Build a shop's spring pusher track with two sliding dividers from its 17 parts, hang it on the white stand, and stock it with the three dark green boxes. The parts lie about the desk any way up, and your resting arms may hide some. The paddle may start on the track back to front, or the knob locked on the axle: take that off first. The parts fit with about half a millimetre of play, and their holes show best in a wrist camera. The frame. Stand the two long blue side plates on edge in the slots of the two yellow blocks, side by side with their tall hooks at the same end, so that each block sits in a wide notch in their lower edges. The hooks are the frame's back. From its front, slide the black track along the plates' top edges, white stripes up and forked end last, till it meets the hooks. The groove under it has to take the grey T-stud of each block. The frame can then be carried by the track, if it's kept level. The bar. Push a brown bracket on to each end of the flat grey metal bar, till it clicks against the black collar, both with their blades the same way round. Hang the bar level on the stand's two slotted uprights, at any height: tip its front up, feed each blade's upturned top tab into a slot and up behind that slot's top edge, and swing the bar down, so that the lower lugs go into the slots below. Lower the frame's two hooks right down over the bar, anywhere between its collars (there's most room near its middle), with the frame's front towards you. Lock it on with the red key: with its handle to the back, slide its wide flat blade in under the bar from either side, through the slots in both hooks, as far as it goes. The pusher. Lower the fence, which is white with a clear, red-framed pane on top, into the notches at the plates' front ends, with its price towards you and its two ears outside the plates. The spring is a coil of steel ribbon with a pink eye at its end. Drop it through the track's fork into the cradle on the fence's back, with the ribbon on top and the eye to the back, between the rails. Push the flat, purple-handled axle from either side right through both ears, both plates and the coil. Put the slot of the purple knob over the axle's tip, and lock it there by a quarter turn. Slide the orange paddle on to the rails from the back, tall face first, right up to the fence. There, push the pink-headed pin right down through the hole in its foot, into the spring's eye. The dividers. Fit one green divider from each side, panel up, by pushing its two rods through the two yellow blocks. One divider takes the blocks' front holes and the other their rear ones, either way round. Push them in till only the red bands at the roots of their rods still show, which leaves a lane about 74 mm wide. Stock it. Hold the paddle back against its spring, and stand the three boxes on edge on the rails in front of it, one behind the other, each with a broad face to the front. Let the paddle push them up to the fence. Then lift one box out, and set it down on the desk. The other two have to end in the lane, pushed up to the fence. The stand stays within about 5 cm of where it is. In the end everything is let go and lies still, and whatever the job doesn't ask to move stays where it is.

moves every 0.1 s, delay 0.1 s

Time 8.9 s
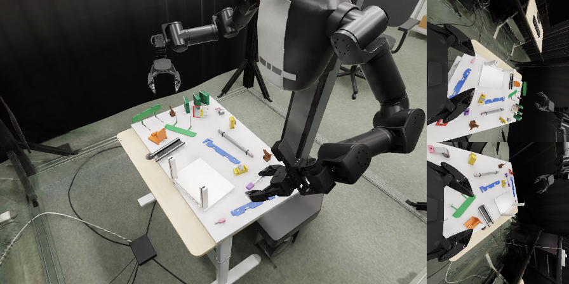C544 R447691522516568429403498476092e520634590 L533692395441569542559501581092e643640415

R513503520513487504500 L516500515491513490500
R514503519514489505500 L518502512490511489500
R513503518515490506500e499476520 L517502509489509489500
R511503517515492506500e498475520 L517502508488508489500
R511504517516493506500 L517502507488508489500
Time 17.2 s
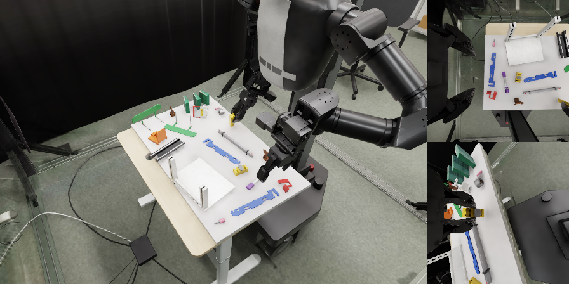C544 R526728524451586488524500403028e561623601 L553695402493599512583500556092e639624392

R500494500
hold
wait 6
R494498487497502494490
R488495473493503489490
R480490471492503493490
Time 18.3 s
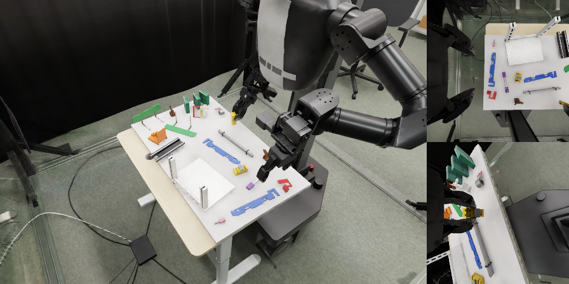C544 R526727521458590487522496403028e558623602 L553695402493599512583500556092e639624392

R482491472492504492490
R485493469491505487490
R484493478493503494490
R484495484493504495490
R493499484491506488490
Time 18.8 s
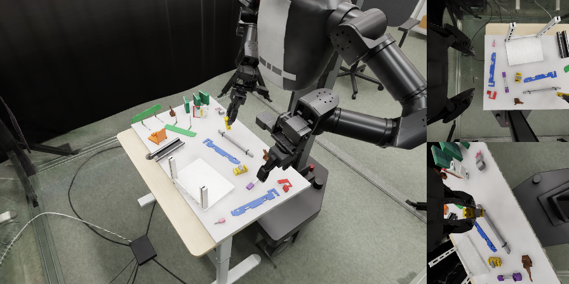C544 R521723507475594475511478403028e551627601 L553695402493599512583500556092e639624392

R486498483489508488490
R487499486489508488490
R490500488489508488490
R489500489489508489490
R491501489489509489490
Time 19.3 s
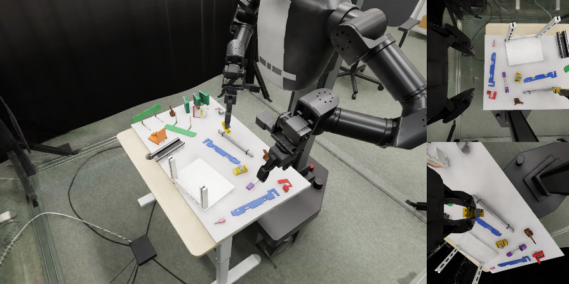C544 R517722499493590458490457410028e546628600 L553695402493599512583500556092e639624392

R490501489490509489490
R491501489490509490490
R490500488489510490490
R492501488489511489490
R491501488489512490490
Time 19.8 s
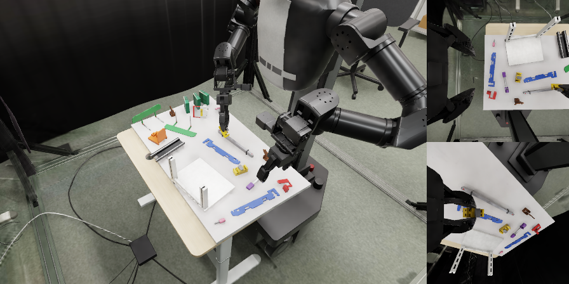C544 R514722493501582442467446422028e545629599 L553695402493599512583500556092e639624392

R492501488489512490490
R492501489489512490490
R491501488490513491490
R492501488490513491490
R494500487490513491490
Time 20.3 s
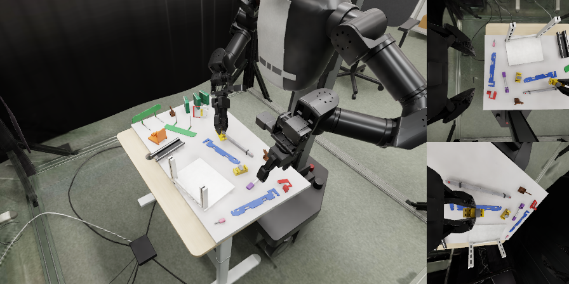C544 R511722487501568427442441444028e548633596 L553695402493599512583500556092e639624392

R492501488490513491490
R493500487490514491490
R493502488491514491490
R494501487491514491490
R494501486491515491490
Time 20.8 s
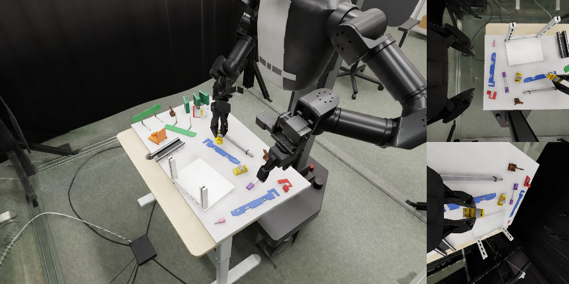C544 R507722481491555417422444472028e553637591 L553695402493599512583500556092e639624392

R495500486491515491490
R496500486492515491490
R495500486493515491490
R495501487493515491490
R495501488493516491490
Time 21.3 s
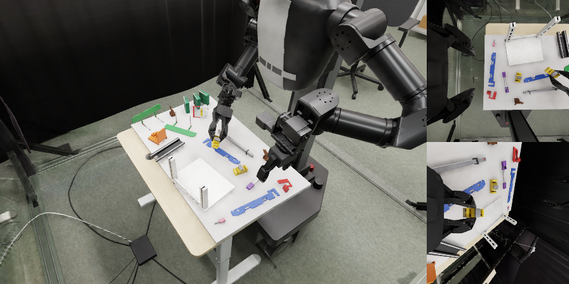C544 R503721474474544414410458506028e562641583 L553695402493599512583500556092e639624392

R495501487494516491490
R497501486494516491490e507503491
R496501487494516491490e502503494
R498501484495514491490
R496500483495516491490
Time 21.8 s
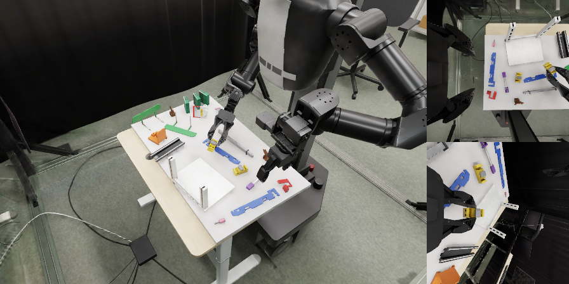C544 R500723468456542420410474536028e568644575 L553695402493599512583500556092e639624392

R493502480495517491490e504507482
R492506478496516491490e497510482
R492510472497513492490
R492512472497512492490
R491511477498510494490e488512478
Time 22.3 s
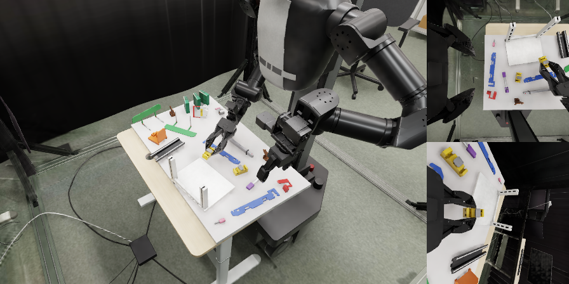C544 R496727458442545432422491561028e570648564 L553695402493599512583500556092e639624392

R492510482499508496490e482511487
R495508483499504497490
R497507485499504497490
R497506489499504497490
R498505491499503498490e482506499
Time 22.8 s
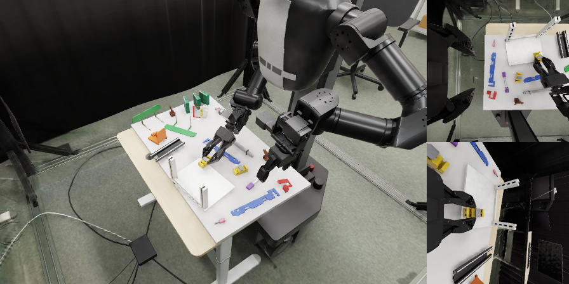C544 R493731451438548438428497570028e566652557 L553695402493599512583500556092e639624392

R497504493500503498490e478506503
R498503491
R500502490499501499490
R499504493500503498490
R499502494e487503499
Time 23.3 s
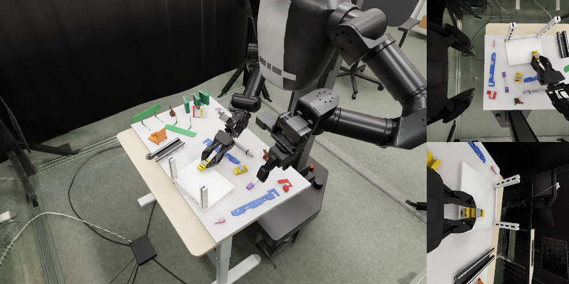C544 R491733449436549441431499573028e561653555 L553695402493599512583500556092e639624392

R499500496e486503503
R500499497
R501499497
hold
hold
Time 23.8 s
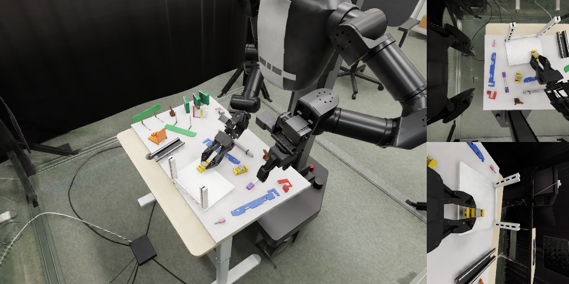C544 R491733448436550441432500574028e557654555 L553695402493599512583500556092e639624392

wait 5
R501503500
R500506500
R500507500e485502501
R500504499e481502504
R500503499
R501502498
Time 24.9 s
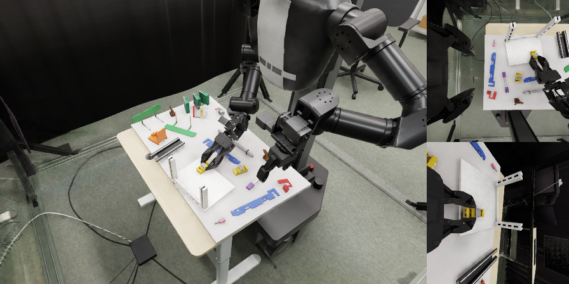C544 R491736448436550442432500574028e553655555 L553695402493599512583500556092e639624392

R501502499
Re492501502
Re492500502
hold
hold
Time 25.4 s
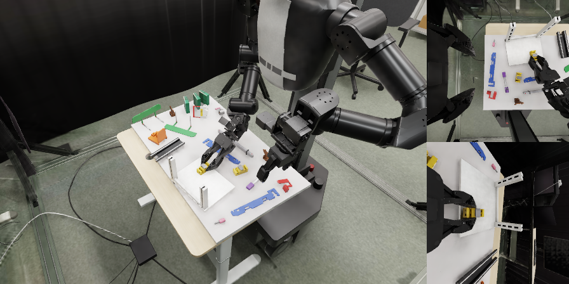C544 R491736448436550441432500574028e551655555 L553695402493599512583500556092e639624392

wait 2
R499500501500500500514
R499500501500500500514
R500500500500500500512
R500500500500500500505
hold
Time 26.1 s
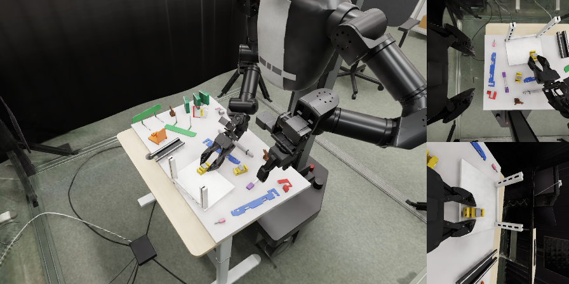C544 R491736448436550441432499574040e551655556 L553695402493599512583500556092e639624392

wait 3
R509493508
R518486516
R527487518504496499500
R530489516507492498500e494490534
R523490507508488498500e484492528
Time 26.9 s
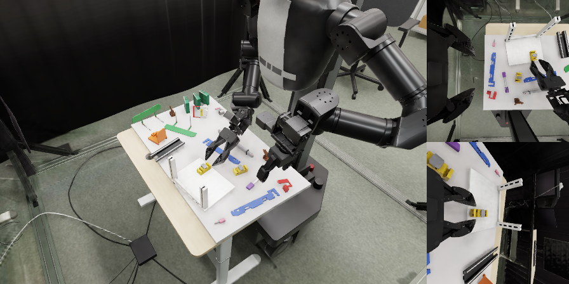C544 R499732455439554441429496570040e551652565 L553695402493599512583500556092e639624392

R520496500510485498500
R516496496510484498500
R514496495510484498500
R513496495509484498500
R514496495509484498500
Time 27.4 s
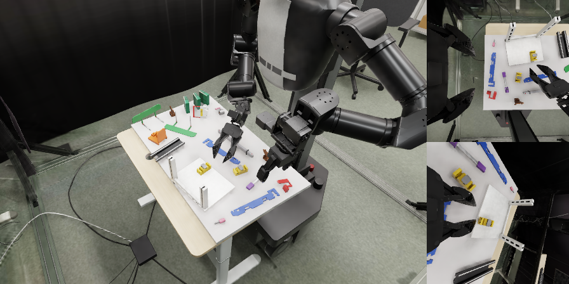C544 R509732455460568439411489545040e541650572 L553695402493599512583500556092e639624392

R514497496509484498500
R514496494507483498500
R513497495507483498539
R513499497507483498539
R514498495506482498530
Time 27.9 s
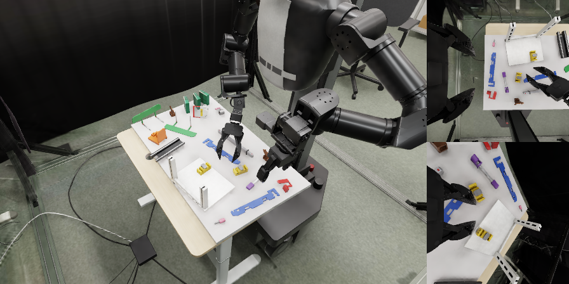C544 R517732454482579441402489514068e528650569 L553695402493599512583500556092e639624392

R513498496506482498512
R512498496505482498500
R512498496504482498500
R506499498503489499500
R504501499502491499500
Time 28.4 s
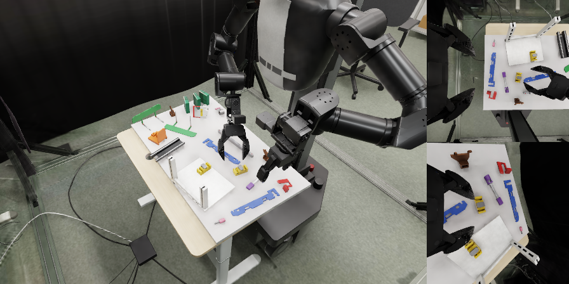C544 R524731452503584446401493484080e515648563 L553695402493599512583500556092e639624392

R509502501503488498500e488497492
R507501500503489499500
R503500499501494500500
R504500499501494499500
R507501500502492498500
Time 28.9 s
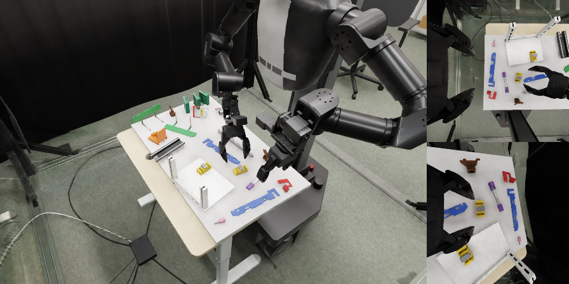C544 R528732452514586451405497468080e510646560 L553695402493599512583500556092e639624392

R505500498502491499500
R506500498502491499500
R504500498501494500500
hold
hold
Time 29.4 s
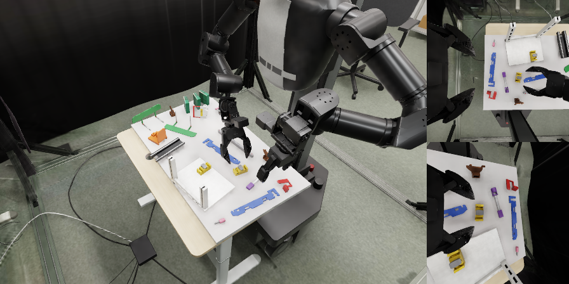C544 R530732452521587455409500458080e506645556 L553695402493599512583500556092e639624392

hold
hold
R503507495499501499500
R504515491
R504518493
R504515494
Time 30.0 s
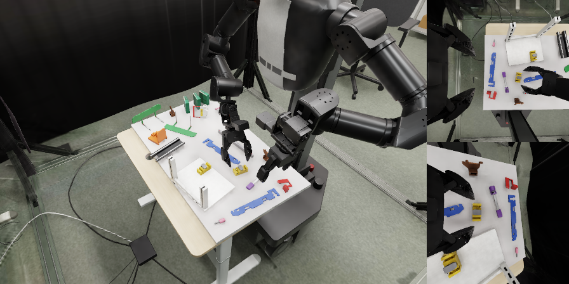C544 R531736449521586454409500458080e507646554 L553695402493599512583500556092e639624392

R504513495
R504513495
R502509497501500500460
R501503500501500500460
R500500500500500500460
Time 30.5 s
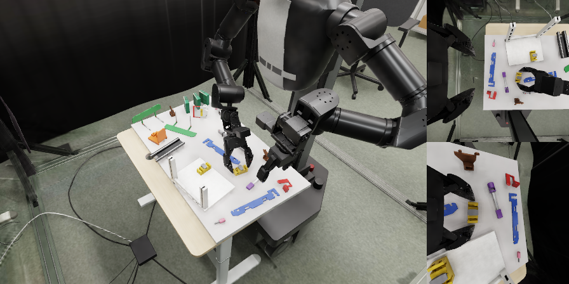C544 R533741447521586454409500458062e509648550 L553695402493599512583500556092e639624392

R500500500500500500460
R500500500500500500460
R500500501500500500460
R500494501
R500488500
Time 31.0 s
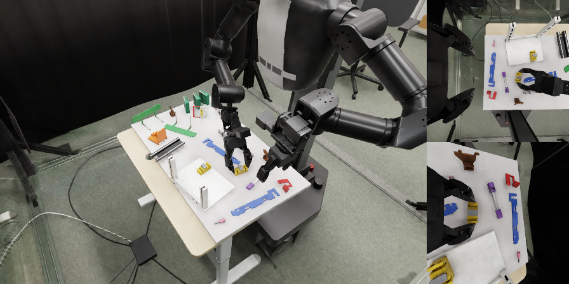C544 R533741447521587455409500458062e509648551 L553695402493599512583500556092e639624392

R500479499
R498473499
R498481498
R498493498
hold
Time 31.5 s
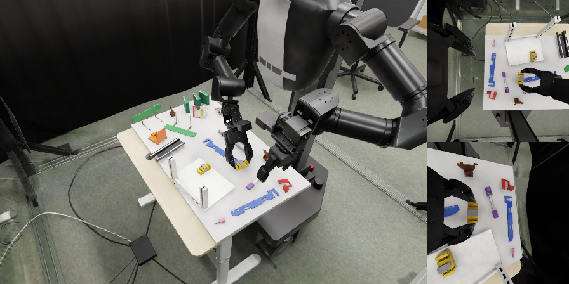C544 R533733447521586454409500458062e507647552 L553695402493599512583500556092e639624392

hold
hold
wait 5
R487501493500496500490
R475502485500491500490
R468503482500491502490
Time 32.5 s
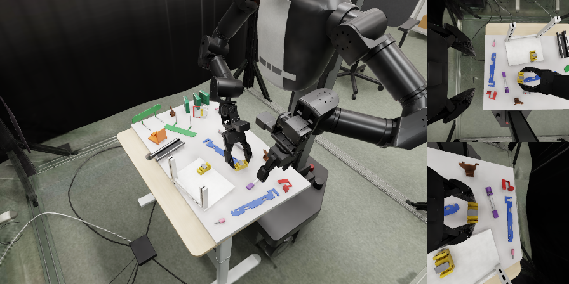C544 R530733446525586456411502454062e505646550 L553695402493599512583500556092e639624392

R470503482500491502490
R473503483500490501490
R472503484500492501490
R482502490500495501490
R487503493500496501490
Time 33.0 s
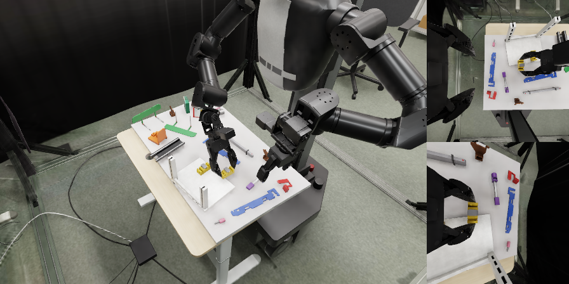C544 R515734437530587460420500441062e496640539 L553695402493599512583500556092e639624392

R489503493500495500490
R487502492501496501490
R489501493501497501490
R493501493500496500490
R493502496500497500490
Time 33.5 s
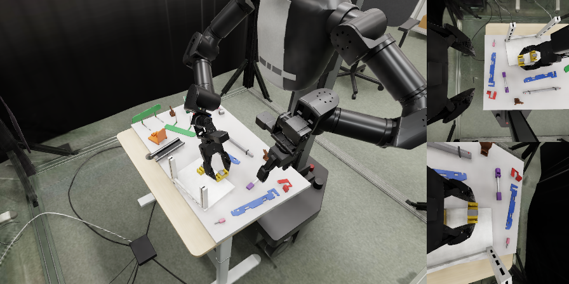C544 R511734434533587462424501435062e494638534 L553695402493599512583500556092e639624392

R493502496500498501490
R495501496500498501490
R496501496500497500490
R496501497
R498501498
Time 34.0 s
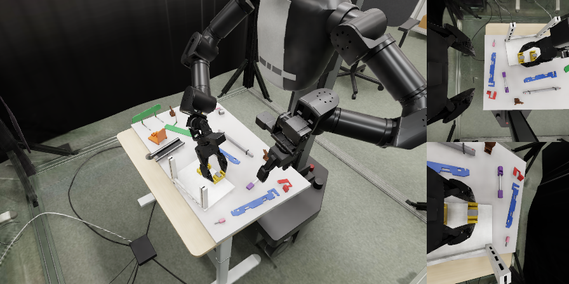C544 R508735432534587464426501432062e494637531 L553695402493599512583500556092e639624392

hold
hold
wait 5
R500503500
R500506500
R500508500
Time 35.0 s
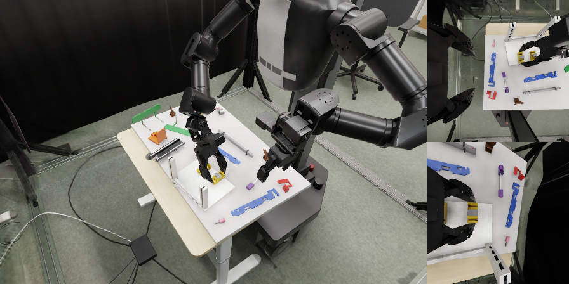C544 R507735431534587464427500432062e494637530 L553695402493599512583500556092e639624392

R501507500
R501506500
R501505501
R501504501
R501502501
